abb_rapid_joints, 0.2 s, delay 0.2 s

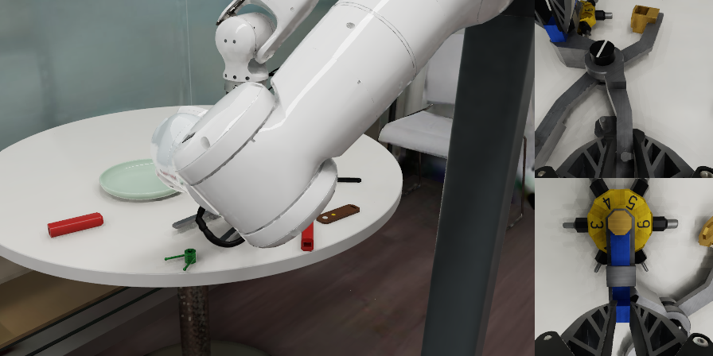R joints 16 -89 -57 -78 -108 -26 -35, 434 -29 47, 0 2 -100, -99 -15 0, 14. L joints 68 -40 -38 -98 -20 20 -42, 354 63 15, 12 -69 -71, -98 -17 0, 12. Camera -180 770 465, 53 -75 -39, -82 -58 0
T_ROB_R: MoveAbsJ [16.0,-88.9,-57.4,-77.7,-108.1,-25.8,-35.5], vmax, fine, tool0;
T_ROB_R: g_MoveTo 14.0;
T_ROB_L: MoveAbsJ [68.2,-39.9,-38.0,-98.4,-20.0,20.2,-41.9], vmax, fine, tool0;
T_ROB_L: g_MoveTo 12.1;

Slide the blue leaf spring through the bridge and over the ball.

T_ROB_R: MoveAbsJ [16.1,-88.6,-57.6,-77.9,-108.3,-25.5,-35.5], vmax, fine, tool0;
T_ROB_R: g_MoveTo 0.0;
T_ROB_L: g_MoveTo 0.0;
